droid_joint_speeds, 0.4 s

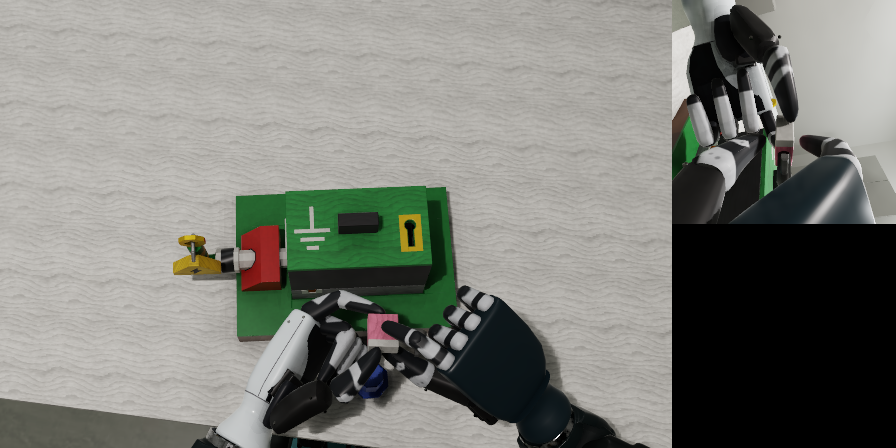R joints -47 -47 78 -13 -33 7 -55, 378 -23 194, 24 97 -6, 23 1 97, 27, tips -7 69 200, 0 113 197, -12 80 139, -35 88 135, -57 99 133. L joints -27 23 -57 -28 -32 2 51, 380 -15 197, 18 -81 56, 97 4 -24, 33, tips -16 80 183, -7 166 173, 5 111 123, 28 117 119, 51 127 115. Camera 196 -3 1006, 33 5 -94, 14 -99 0

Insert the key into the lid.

[0.14, -0.22, -0.20, -0.14, 0.15, -0.19, 0.10, 0.64, 0.000, 0.000, 0.000, 0.000, 0.000, 0.000, 0.000, 0.000, 0.000, 0.000, 0.000, 0.000, 0.000, 0.000, 0.000, -0.25, 0.28, 0.02, -0.16, -0.27, 0.22, -0.23, 1.00, 0.000, 0.000, 0.000, 0.000, 0.000, 0.000, 0.000, 0.000, 0.000, 0.000, 0.000, 0.000, 0.000, 0.000, 0.000]
